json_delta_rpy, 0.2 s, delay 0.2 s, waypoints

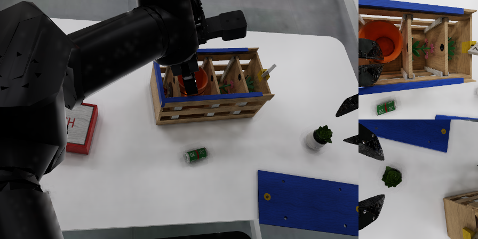R 427 -358 95, 3 40 -91, 100 -6 0, 67. L 538 24 104, -6 -35 -93, -100 -1 6, 6. Camera 151 209 735, 43 -20 -88, -10 -98 17

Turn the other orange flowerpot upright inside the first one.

{"right": {"position": {"x": 0.0, "y": 4.0, "z": -6.9}, "rotation": {"roll": 0.1, "pitch": 0.1, "yaw": 0.1}, "grip": 0.73}, "left": {"position": {"x": 0.7, "y": -1.3, "z": 2.9}, "rotation": {"roll": -0.2, "pitch": 0.5, "yaw": -0.1}, "grip": 0.12}}
